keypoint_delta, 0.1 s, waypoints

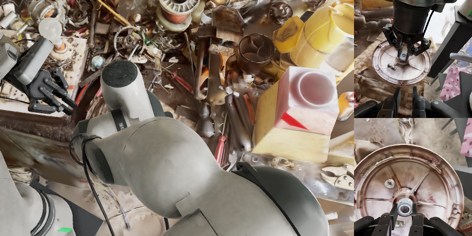R -120 961 358, -2 100 0, -59 -2 -81, 26. L -276 856 399, 64 71 -31, -26 -18 -95, 22. Camera 1013, 0 92 40, 100 0 0

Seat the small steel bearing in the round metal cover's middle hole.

R499506501484500482515501525 L500499500500502504498500496
